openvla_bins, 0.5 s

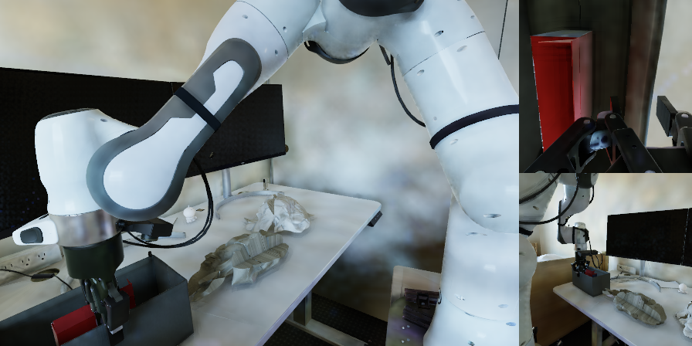R -243 254 454, 3 97 23, 76 13 -64, 39. Camera 458, -4 -97 -24

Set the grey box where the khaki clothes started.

136 52 122 128 128 128 114
